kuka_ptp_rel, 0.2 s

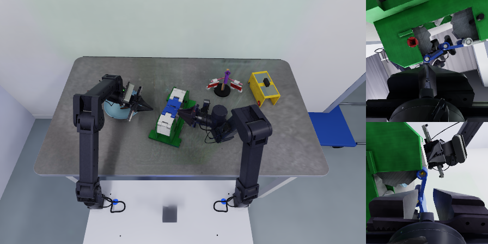R joints 16 118 41 71 -53 86, 368 -44 137, 34 94 0, 5 -1 100, 23. L joints -7 137 110 -95 75 144, 382 92 142, -25 -94 -23, 89 -31 33, 0. Camera -166 -34 928, 52 -2 -85, -1 -100 2

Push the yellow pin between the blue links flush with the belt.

R: PTP_REL {A1 -0.83, A2 -0.68, A3 -1.11, A4 0.23, A5 -0.82, A6 -0.14}
R: GRIP(24.1)
L: PTP_REL {A1 -0.01, A2 0.13, A3 0.16, A4 -0.33, A5 -0.02, A6 0.29}
